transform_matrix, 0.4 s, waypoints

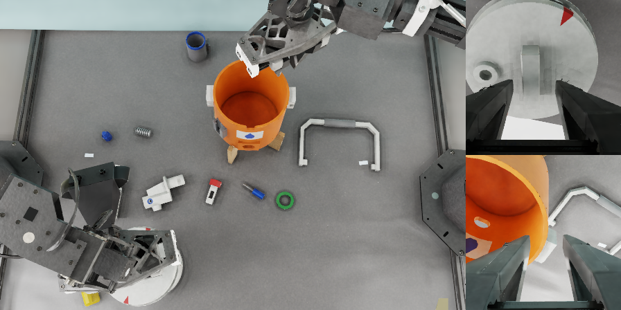R 174 -85 228, -1 1 -100, 51 -86 -1, 24. L -133 135 171, -1 -2 -100, 27 -96 2, 33. Camera -145 -12 810, 28 1 -96, 2 -100 0
right matrix: 0.857 0.514 -0.013 0.174 0.515 -0.857 0.006 -0.085 -0.009 -0.012 -1.000 0.228; gripper: 0.024
left matrix: 0.962 0.274 -0.008 -0.133 0.274 -0.961 -0.022 0.135 -0.013 0.019 -1.000 0.171; gripper: 0.033

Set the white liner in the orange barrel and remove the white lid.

right matrix: 0.856 0.517 -0.014 0.174 0.517 -0.856 0.004 -0.085 -0.010 -0.011 -1.000 0.228
left matrix: 0.961 0.277 0.000 -0.131 0.277 -0.961 0.007 0.138 0.002 -0.007 -1.000 0.160; gripper: 0.032
